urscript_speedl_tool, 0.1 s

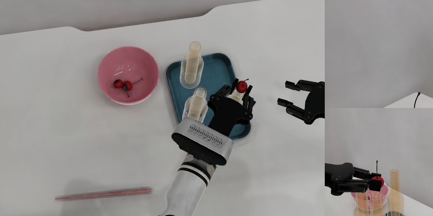R 259 839 306, -85 31 44, 46 0 89, 35. L 156 807 307, 47 21 86, 88 1 -48, 23. Camera 1033, 0 95 31, 100 0 0

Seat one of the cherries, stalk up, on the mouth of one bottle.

speedl(in_tool([0.000, 0.000, 0.000, 0.00, 0.00, 0.00]), a=5) # right
rq_move(115) # right
speedl(in_tool([-0.032, -0.010, 0.001, 0.00, 0.00, 0.00]), a=5) # left
rq_move(178) # left
